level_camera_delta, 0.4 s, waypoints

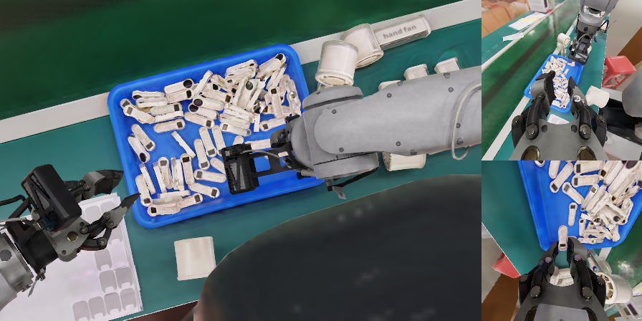R 76 935 173, -18 98 9, -22 -13 97, 16. L -149 768 91, 77 29 57, 60 0 -80, 21. Camera 1022, 0 99 17, 100 0 0

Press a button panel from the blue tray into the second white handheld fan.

R494462489517461532484 L500500499500500500501
